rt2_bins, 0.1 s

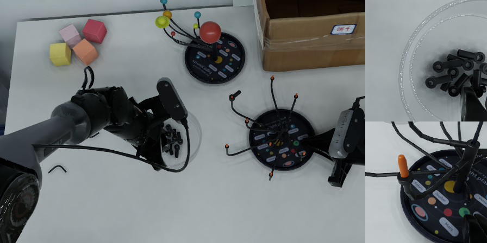R 355 -159 16, 31 79 -52, 93 -36 0, 0. L 357 117 29, 10 -25 -96, -90 -43 1, 14. Camera 20 -23 884, 40 11 -91, 2 -99 -11

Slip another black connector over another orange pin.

0 128 128 128 128 128 128 255 128 128 128 128 128 128 221
